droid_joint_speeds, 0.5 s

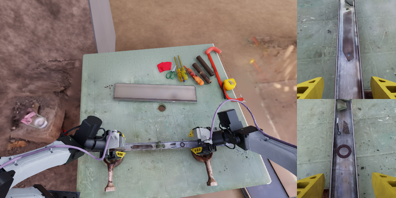R joints 21 100 48 -20 -50 -66, 259 -168 57, -7 79 -61, 100 10 0, 55. L joints -32 90 33 5 39 38, 224 137 56, 7 -79 -61, -99 -10 2, 55. Camera 70 32 804, 46 1 -89, 6 -100 2

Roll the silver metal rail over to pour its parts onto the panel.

[0.00, 0.01, 0.00, 0.00, 0.00, -0.01, 0.43, 0.00, 0.01, 0.00, 0.01, 0.01, 0.01, 0.42]
